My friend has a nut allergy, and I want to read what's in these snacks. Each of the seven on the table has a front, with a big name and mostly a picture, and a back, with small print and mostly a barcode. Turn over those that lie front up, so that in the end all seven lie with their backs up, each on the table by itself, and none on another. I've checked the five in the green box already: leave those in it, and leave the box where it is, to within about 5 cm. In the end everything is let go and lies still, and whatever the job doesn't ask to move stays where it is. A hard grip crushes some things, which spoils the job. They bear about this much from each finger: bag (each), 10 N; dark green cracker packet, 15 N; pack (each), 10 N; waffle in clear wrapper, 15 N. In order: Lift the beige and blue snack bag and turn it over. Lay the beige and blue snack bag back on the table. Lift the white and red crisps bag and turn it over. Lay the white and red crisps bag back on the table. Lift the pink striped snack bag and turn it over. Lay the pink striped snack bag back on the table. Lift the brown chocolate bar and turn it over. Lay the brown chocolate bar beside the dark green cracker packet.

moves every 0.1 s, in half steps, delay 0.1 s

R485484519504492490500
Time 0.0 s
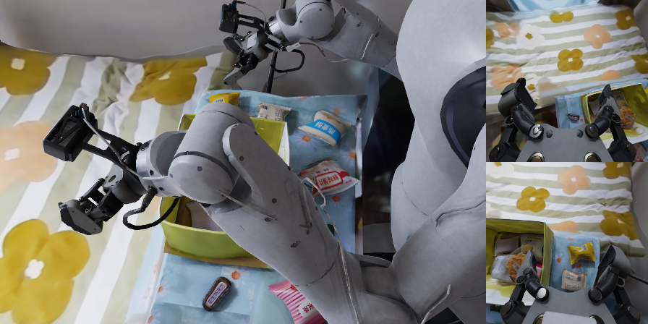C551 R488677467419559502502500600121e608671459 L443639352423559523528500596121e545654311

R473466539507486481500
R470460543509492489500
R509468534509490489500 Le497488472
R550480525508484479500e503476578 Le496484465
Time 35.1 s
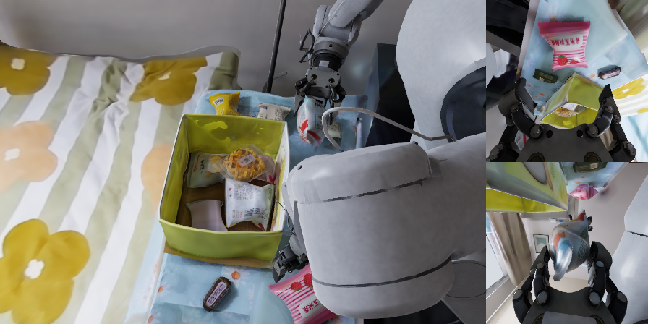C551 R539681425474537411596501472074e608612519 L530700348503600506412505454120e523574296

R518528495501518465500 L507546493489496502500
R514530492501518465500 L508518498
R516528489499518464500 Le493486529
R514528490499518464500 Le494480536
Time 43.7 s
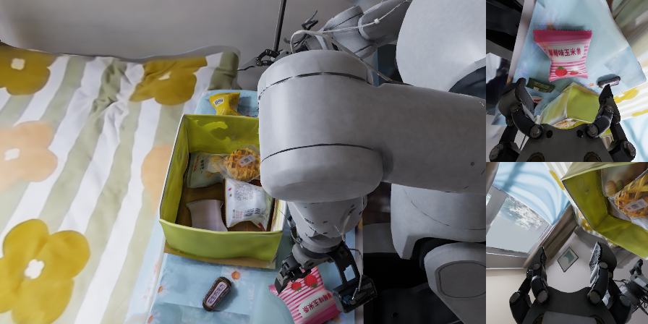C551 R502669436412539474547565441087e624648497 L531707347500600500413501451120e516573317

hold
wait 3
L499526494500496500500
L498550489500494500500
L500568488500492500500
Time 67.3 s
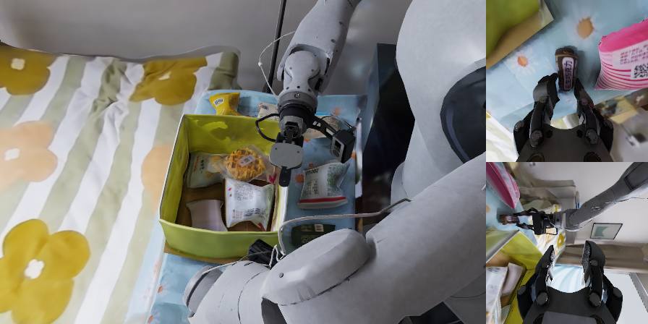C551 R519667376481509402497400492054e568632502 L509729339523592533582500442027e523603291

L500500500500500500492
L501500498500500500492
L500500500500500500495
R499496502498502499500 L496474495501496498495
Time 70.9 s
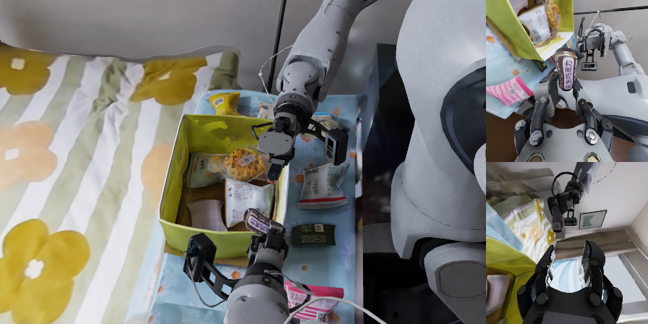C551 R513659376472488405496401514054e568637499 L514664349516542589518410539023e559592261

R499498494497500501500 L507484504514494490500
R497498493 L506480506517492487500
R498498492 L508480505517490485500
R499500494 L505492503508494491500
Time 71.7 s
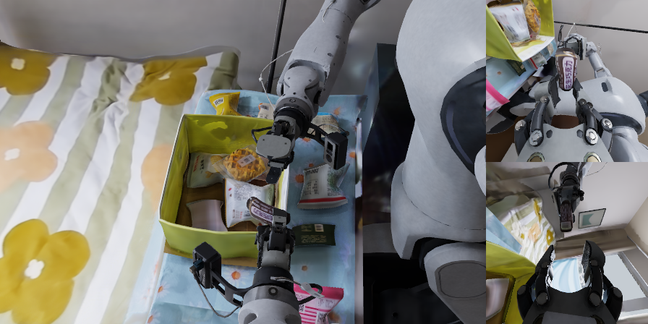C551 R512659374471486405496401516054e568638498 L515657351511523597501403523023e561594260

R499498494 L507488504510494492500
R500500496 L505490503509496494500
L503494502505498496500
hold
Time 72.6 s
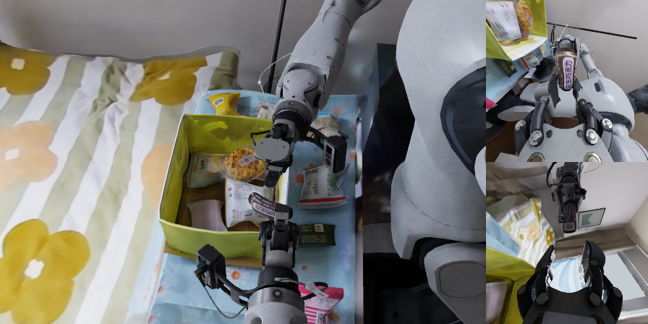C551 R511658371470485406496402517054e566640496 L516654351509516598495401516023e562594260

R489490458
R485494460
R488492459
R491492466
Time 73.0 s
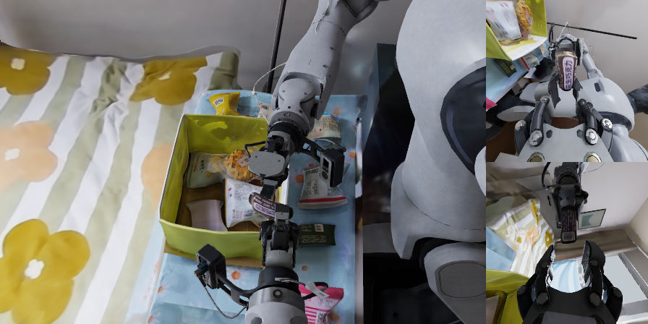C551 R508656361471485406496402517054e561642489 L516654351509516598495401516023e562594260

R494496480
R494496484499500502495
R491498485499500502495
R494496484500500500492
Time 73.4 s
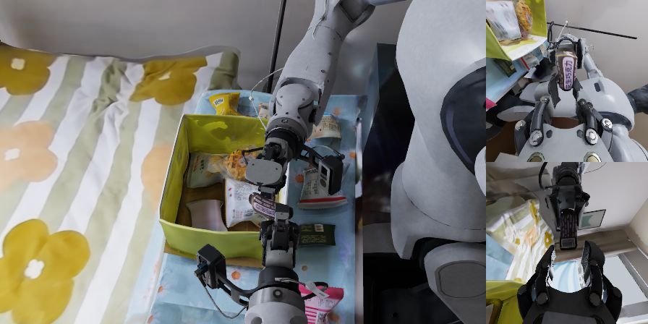C551 R507656357471484406497402518050e558643485 L516654351509516598495401516023e562594260

R495498485500500500492
R495498485500500500492
R494498487500500500492
R496498488500500500492
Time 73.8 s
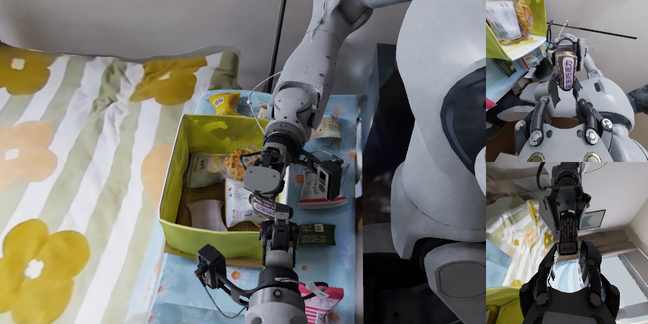C551 R506656355471484406497402518041e557643483 L516654351509516598495401516023e562594260

R495496492500500500492
R499496494500500500492
R499496497500500500495
R501496498499500502495
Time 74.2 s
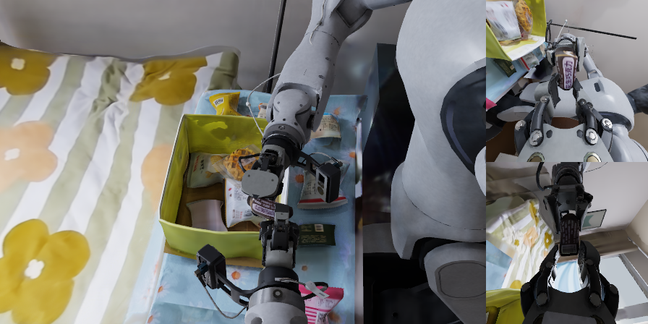C551 R505656353470484406496402517037e557644482 L516654351509516598495401516023e562594260

R501496498499498502506
hold
hold
hold
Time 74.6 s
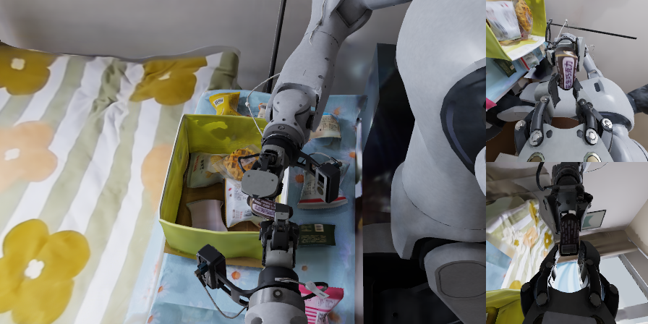C551 R505656353471484406497402517037e557644482 L516654351509516598495401516023e562594260

hold
L500500500500500500530
L500500500500500500530
L498496477500500500521
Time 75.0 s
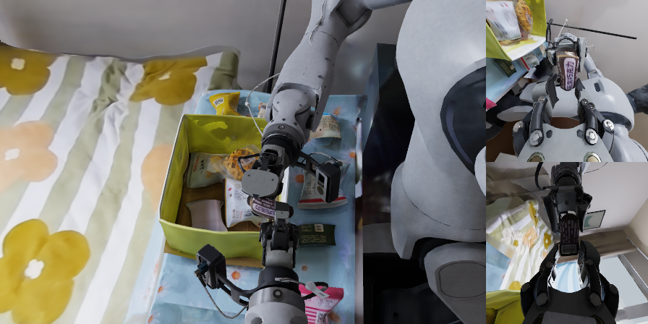C551 R506655353471484406497402518037e556644482 L516654351509516598495401516039e562594260

R498506503 L495494452500500500505
R498506503 L486490432
R499504502 L485488427
L487490442
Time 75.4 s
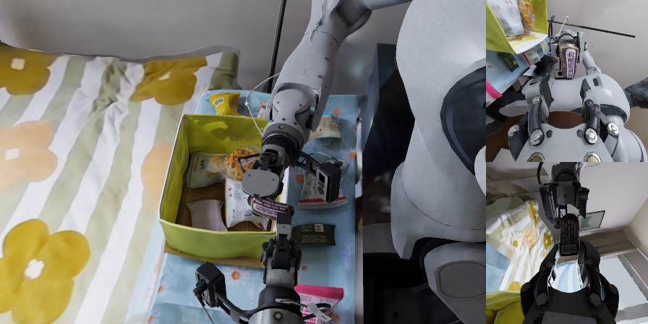C551 R506655353472483406497402518037e557643483 L516653342510516598495401516052e566595259

R508500524515502491500 L489490443
R517496548528502482500 L490488434
R532492558530502483500 L488492455
R538500555530502483500 L491496485
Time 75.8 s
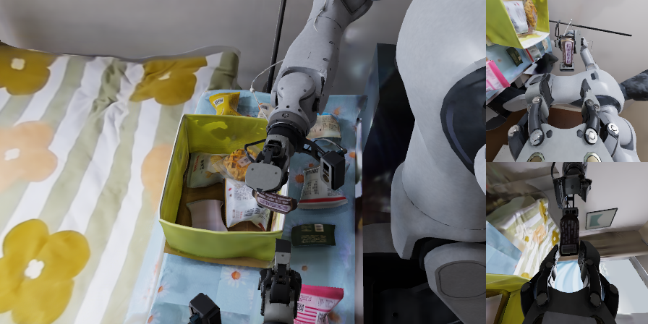C551 R508656358470499405488401505037e558639489 L515652330510516598495401516052e570596258

R546520539531502482500 L498496499
R547534527531502482500 L498498499
R551544513532502480500
R545548507532502480500
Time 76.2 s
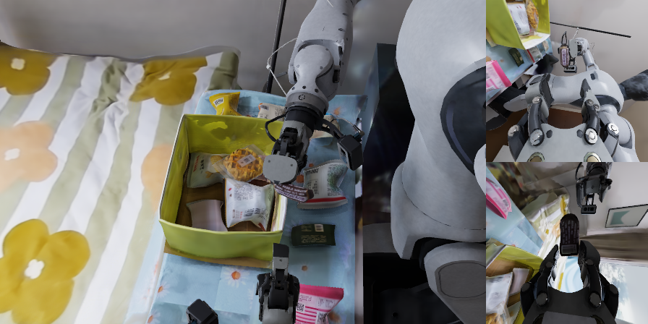C551 R518663366469528409472406480037e561633497 L514651329509516598495402516052e571596258

R543550499529500481500
R540552497529500481500
R539554494531500482500
R537554490531500482500e480524464
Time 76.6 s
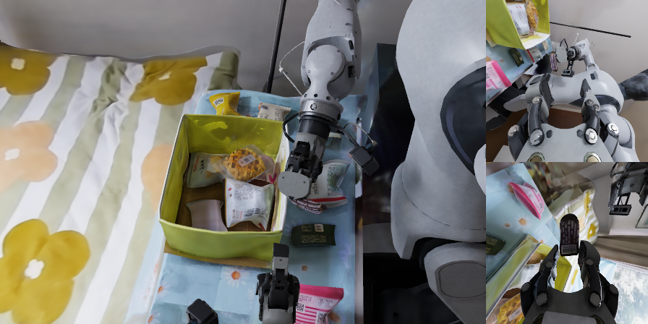C551 R524674367473549417460416463037e559633495 L514651329509516598495401516052e571596258

R534556488529500481500e480528457
R532556487527500479500
R527558487529500481500
R526558486531500482500
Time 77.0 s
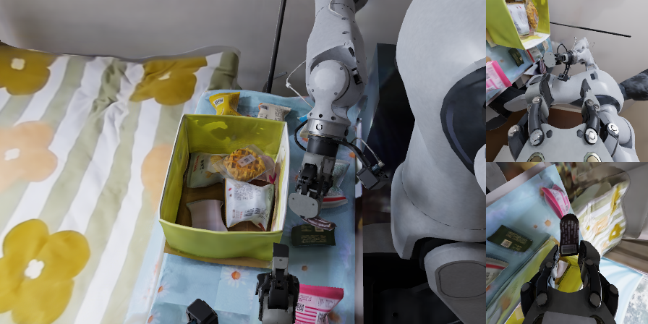C551 R531686366481570431448433446037e555637487 L514651329509516598495401516052e571596258

R523560486531502482500
R523562486530502479500
R522564488530500479500e461494430
R517564487531500482500e458484428
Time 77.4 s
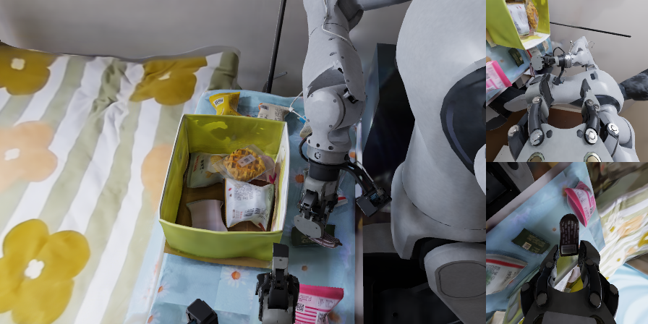C551 R536699365493586449438456435037e549640475 L514651329509516598495401516052e571596258

R509564494532500483500
R509564494531500482500
R504566493531500482500
R506566494532500480500e475480408
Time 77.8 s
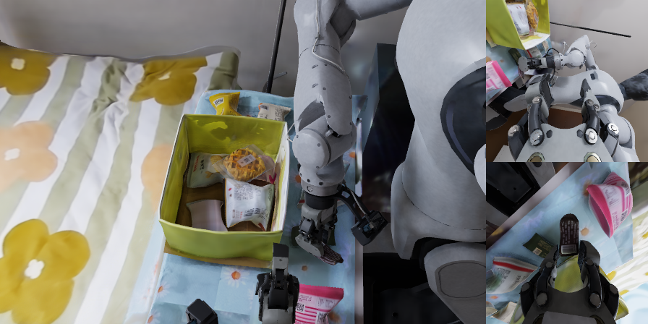C551 R538713364505595469433481428037e543639460 L514651329509516598495401516052e571596258

R502562494523502486500e480478423
R492554497517500496500
R497546501508500498500
R504536498
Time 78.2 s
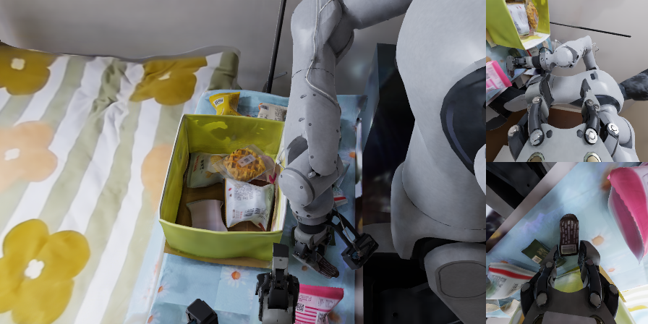C551 R538725364513598483431497427037e541637448 L514651329509516598495401516052e571596258

R503520499e494488487
R503506499e490482489
R494498501502498501516
R497500501502498501516
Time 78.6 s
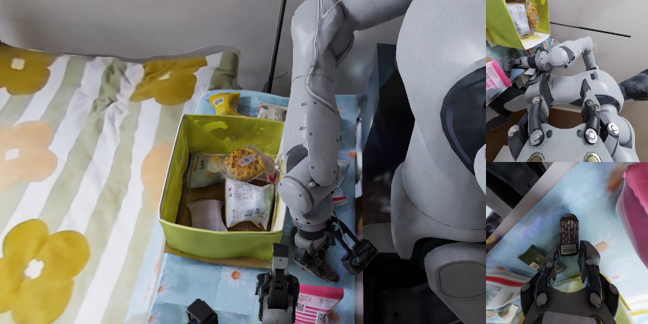C551 R539728364514598484431498427039e541636445 L514651329509516598495401516052e571596258

R500500500500498500512
Re493488496
R495476504e483470504
R490452508
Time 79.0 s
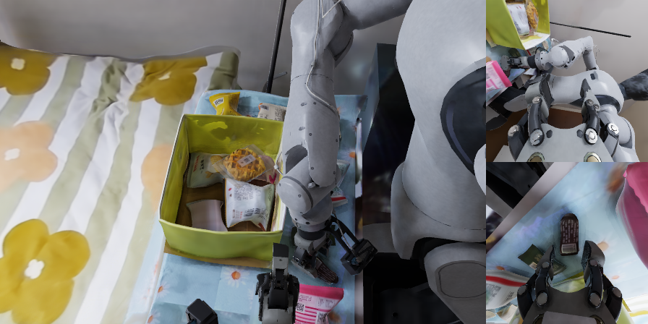C551 R539728364515598484432499427052e540635445 L514651329509516598495401516052e571596258

R488438507
R490442505
R492448502e480452506
R493464503e483454501
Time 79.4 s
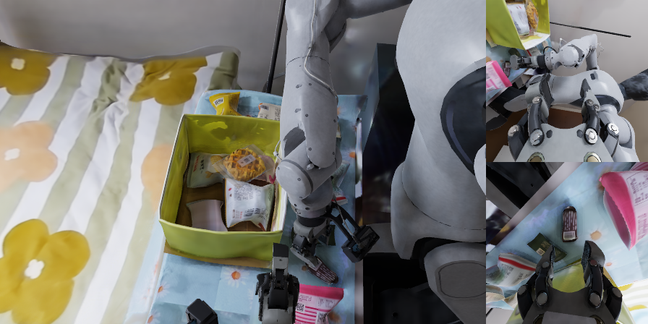C551 R537717365515598484432499427052e536628448 L514651329509516598495401516052e571596258

R493472503
R499476502
R501476498
R501480498
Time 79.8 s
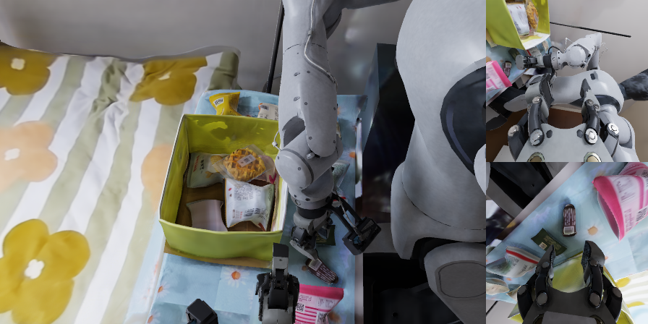C551 R537711365515598484432498427052e534621448 L514651329509516598495401516052e571596258

R498484499e492470495
R498486499e492468495
R497486501
R502486501
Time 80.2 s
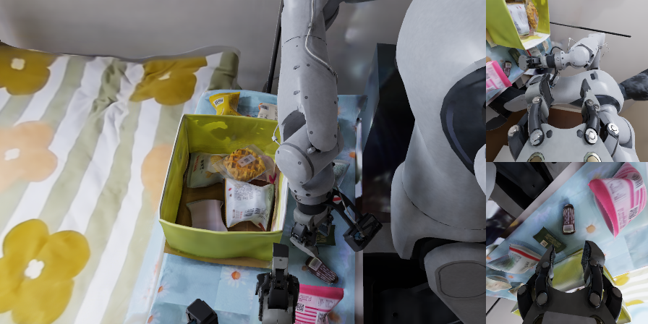C551 R537708365515598484432498427052e533617448 L514651329509516598495401516052e571596258

R501490498
R501494498
Re498488496
Re498488496
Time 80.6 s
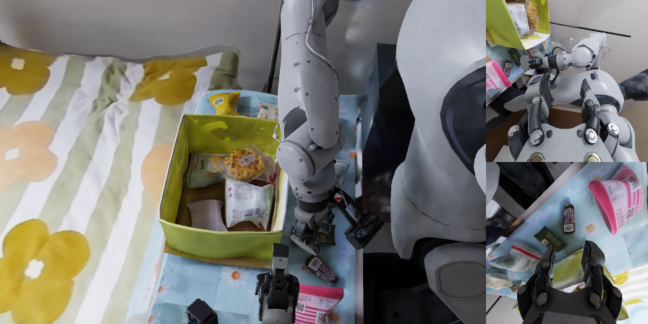C551 R537706365515598484432498427052e532616448 L514651329509516598495401516052e571596258

hold
hold
hold
hold
hold
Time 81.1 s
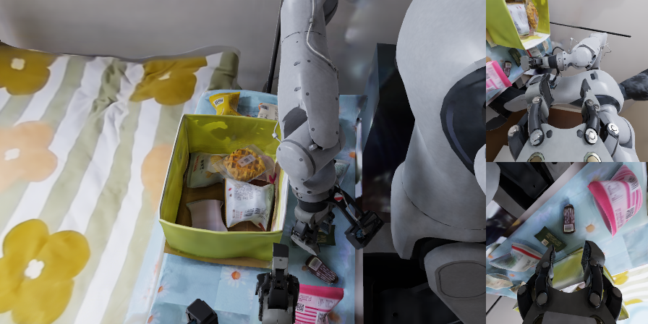C551 R537706365515598484432498427052e532615447 L514651329509516598495401516052e571596258

hold
hold
hold
hold
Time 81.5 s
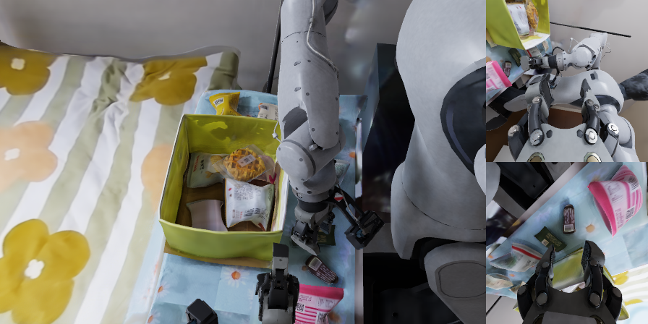C551 R537706365515598484432498427052e532614447 L514651329509516598495401516052e571596258

hold
hold
hold
hold
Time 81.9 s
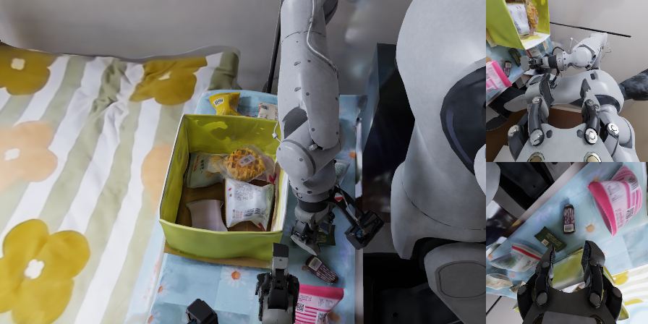C551 R537706365515598484432498427052e532614447 L514651329509516598495401516052e571596258

done
